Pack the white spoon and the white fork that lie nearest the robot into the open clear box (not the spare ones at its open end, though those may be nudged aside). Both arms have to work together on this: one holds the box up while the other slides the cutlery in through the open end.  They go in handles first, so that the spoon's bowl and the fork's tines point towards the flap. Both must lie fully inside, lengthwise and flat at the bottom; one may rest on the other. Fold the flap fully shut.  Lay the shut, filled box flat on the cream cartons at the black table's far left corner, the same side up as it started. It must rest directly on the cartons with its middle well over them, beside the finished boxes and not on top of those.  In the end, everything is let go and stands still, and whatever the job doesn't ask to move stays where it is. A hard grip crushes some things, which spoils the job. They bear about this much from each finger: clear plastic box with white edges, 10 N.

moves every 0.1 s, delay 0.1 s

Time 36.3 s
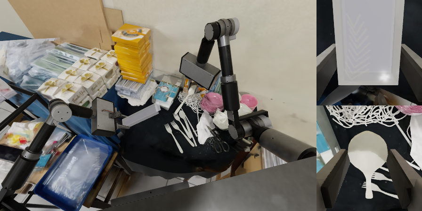C555 R542636374499600509568507427031e574626316 L466664344563575522525508403046e384641252 E488557

R519486507501522505500 L526522523502491503500
R515488506501522505500 L522518517501493502500
R511489504501522505500 L517513513501495502500
R500498500500513503500 L509506507501497502500
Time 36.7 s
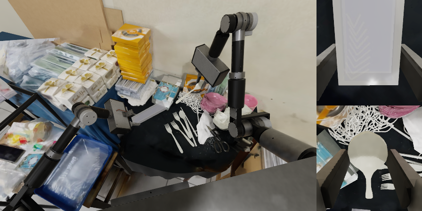C555 R549631376496599510543511411031e574626316 L474671352557576530534511407047e393642253 E488557

R487506496500503501500 L503501501
R490505497 Le495499501
R497501499 Le495498502
hold
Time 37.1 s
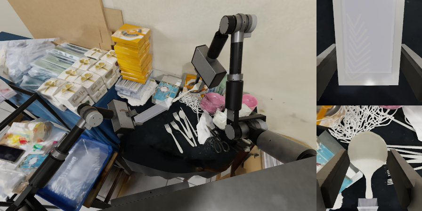C555 R546632375495599510537511408031e571626314 L476673352555577531536512407047e395642253 E488557

hold
hold
R498502499500501501500
R496504498
R491507497
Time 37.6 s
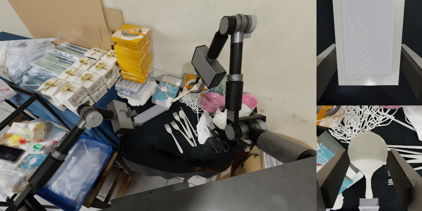C555 R546633375495599510536512407031e570626314 L476673352555577531536512407047e395642253 E488557

R486509496500501501500
R484509494
R483509493
R477511492
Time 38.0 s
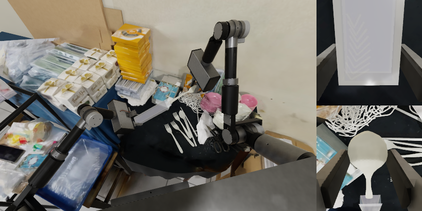C555 R540636373493599511534512407031e566628309 L476673352555577531536512407047e395642253 E488557

R472514491
R470515490
R471515489
R471515489
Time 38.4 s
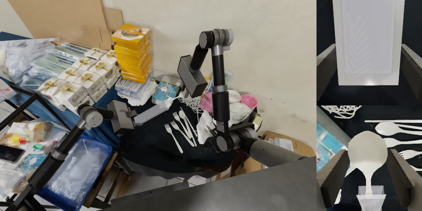C555 R528642369493599511534513407031e561630304 L476673352555577531536512407047e395642253 E488557

R470515490
R475512491e497502495
R481509493e502501499
R493505498500499499514
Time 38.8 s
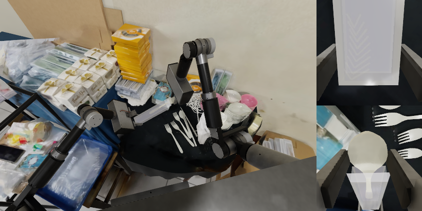C555 R517648365493599511535513407031e558631300 L476673352555577531536512407047e394642253 E488557

R498501499500500500514 Le495498501
R500500500500500500505 Le495498501
hold
hold
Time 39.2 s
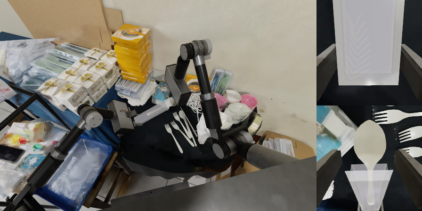C555 R517648365494599511535512407045e558631300 L476673352555577531536512407047e394642254 E488557

hold
R507489501
R514480502
R517480505501492498500 L497495498500503495500
R519485506501483496500 L495491496500505490500
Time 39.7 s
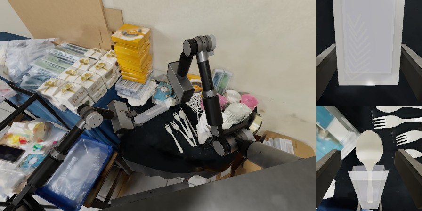C555 R521643366494599510540512409045e561630304 L477672350559575529533510406047e391642253 E488557

R516492507501480494500e523495520 L489486495499507486500
R512498506501480494500e521497516 L486483493499509482500
R511501505502480494500 L481479489499510482500
R510503504502480494500 L479477484499511483500
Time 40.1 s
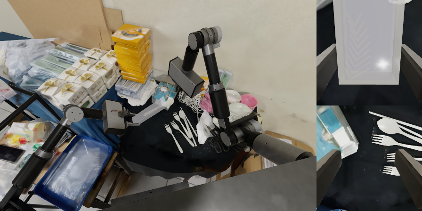C555 R526641368499599512566510426045e568628310 L473665347579558519522502402047e383641251 E488557

R508505502500480495500 L477475477500510488500
R506506501499480495500 L476475470500509493500
R504507500498480495495 L478475465500508496500
R502509498497479496495 L478476464500508498500
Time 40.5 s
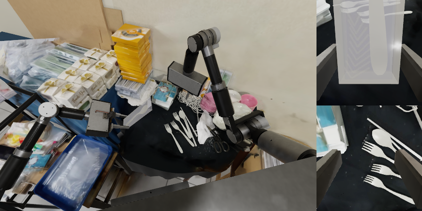C555 R528643368503599511587503450042e574628313 L464653335588547507507501400047e373639247 E488557

R499511495495480497495 L482481470500506499500
R497513493493481497500 L486485478500504499500
R494515491491481498500 L493493489
R491517489490482499500 L497498498
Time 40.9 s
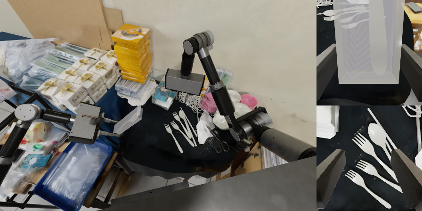C555 R527648365504600503597497475038e576628315 L458647326589546500500500400047e367638243 E488557

R488519487488483499500
R486519485487483499500
R485519484486484499500
R485520484486484499500
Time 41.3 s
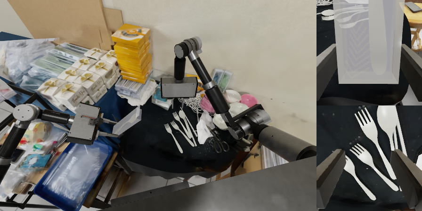C555 R523657360507599486600493502038e573626316 L458647325589546500500500400047e367638243 E488557

R484520484486484499500
R485520484486484499500
R485519484486484500500
R485519484486484499500
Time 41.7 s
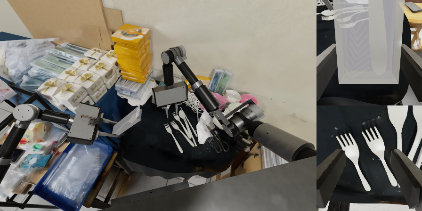C555 R516666352514594468596495527038e567623317 L458647325589546500500500400047e367638243 E488557

R487515487489487499500
R490511490492490499500
R496506496496495500500
R498501499
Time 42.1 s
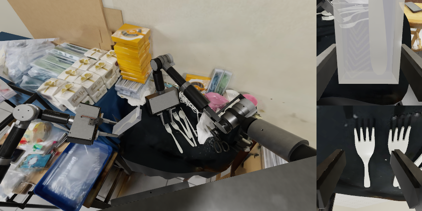C555 R511672347521588458590500544038e560619318 L458647325589546500500500400047e367638243 E488557

hold
hold
R502504497500500500495
R503508494500500499495
R504512492
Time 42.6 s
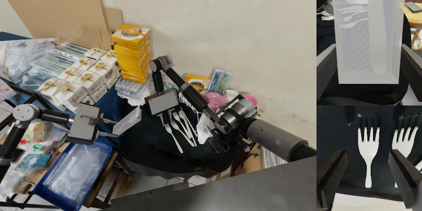C555 R511673346521588457589500545034e560620317 L458647325589546500500500400047e367638243 E488557

R504515492
R503513495
R501510497
R501508498
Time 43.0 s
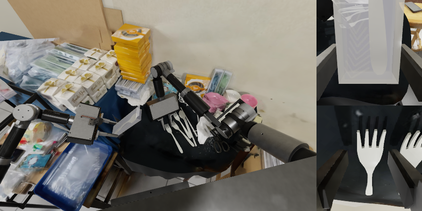C555 R512678344521588457589500545034e561622315 L458647325589546500500500400047e367638243 E488557

R501506499
R500502500
hold
hold
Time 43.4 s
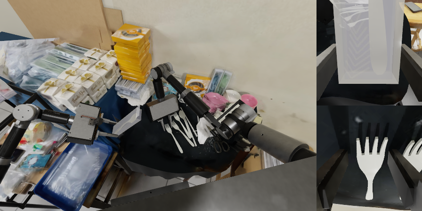C555 R512680343521588457589500545034e561623315 L458647325589546500500500400047e367638243 E488557

hold
R500500500500500500495
R500500500500500500495
R500500500500500500492
R500500500500500500492
R500499500500500500492
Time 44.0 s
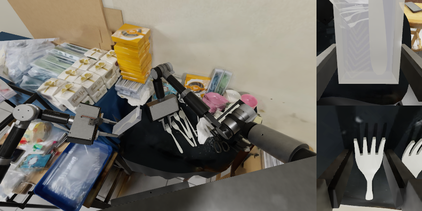C555 R512680343521588457589500545023e561623315 L458647325589546500500500400047e367638243 E488557

R500500500500500500492
R500500500500500500492
R500499500500500500495
R500499500500500500495
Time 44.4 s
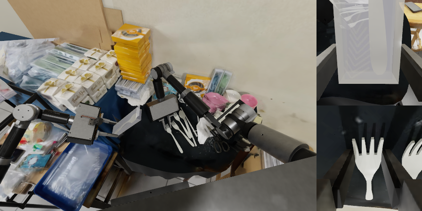C555 R512680343521588457589500545022e561623315 L458647325589546500500500400047e367638243 E488557

R500491500500500500506
R500482500
R503470504503504500500
R507462509506508501500
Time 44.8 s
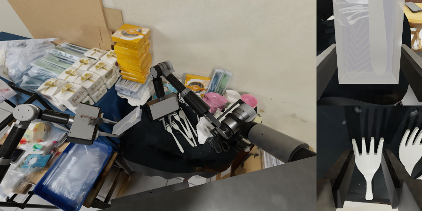C555 R513675343522588458590499544022e562623315 L458647325589546500500500400047e367638243 E488557

R512468516509513501500
R515475519512518500500
R516478519513519500500
R517479520513518501500
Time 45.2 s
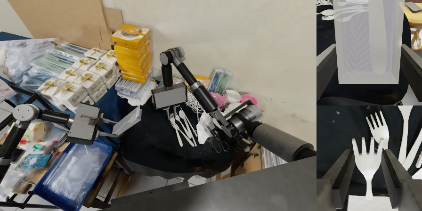C555 R518661351512595470598494520022e568624317 L458647325589546500500500400047e367638243 E488557

R517480520513518501500
R517480519513519500500
R517479519512519500500
R517479519512518500500
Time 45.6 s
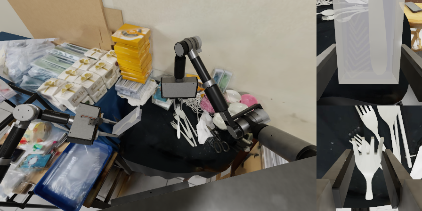C555 R525653360505599486599494490022e574626316 L458647325589546500500500400047e367638243 E488557

R517479519512519500500 L505505506500498503500
R517480518511520501500 L509511512501496505500
R518481516509520502500 L514516518501493508500
R519481514507521502500 L517521522501491510500
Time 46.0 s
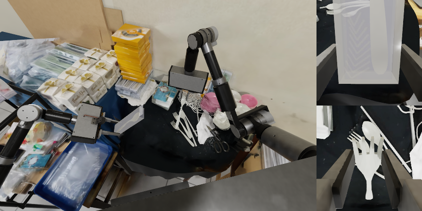C555 R532645367502600500593498464022e577626317 L459651329586551505506501400047e369639244 E488557

R519482513505522503500 L520521522501491510500
R518483512504522504500 L520521523501491511500
R519485509502521505500 L520521523502491511500
R519486507500521506500 L520521523502491510500
